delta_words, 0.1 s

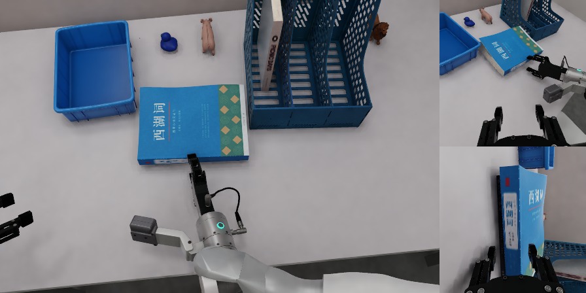R -55 710 290, -25 37 90, -2 -93 38, 48. L -303 531 151, 63 50 59, 76 -29 -58, 49. Camera 750, 0 90 43, 100 0 0

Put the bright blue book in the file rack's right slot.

R left 1 down 3 away 21 cw 1 open 1 L right 0 open 1
